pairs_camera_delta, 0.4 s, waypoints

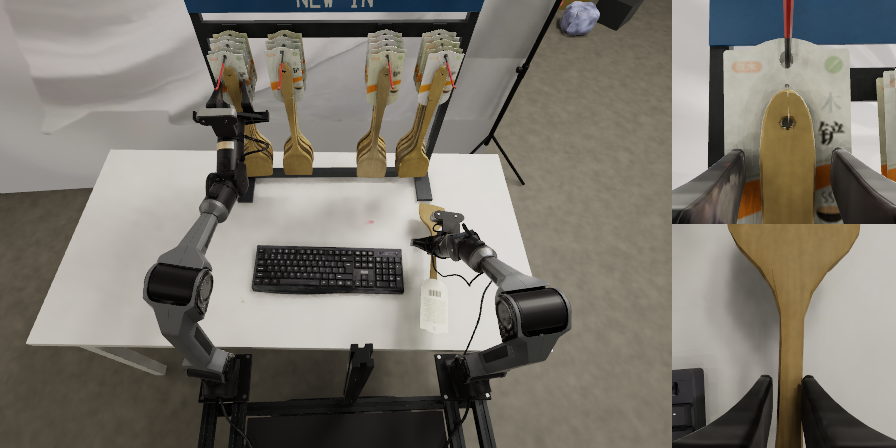R 282 65 1044, -2 9 100, 99 15 1, 15. L -232 -307 816, -2 -99 14, 100 -2 2, 50. Camera 1016, 0 -51 -86

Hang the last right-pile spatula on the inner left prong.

R: position x=-122 y=-9 z=-90 rotation rx=-12.7 ry=-23.0 rz=+13.6 grip=-15 | L: position x=+51 y=+141 z=-49 rotation rx=+2.0 ry=-7.1 rz=+18.3 grip=+1
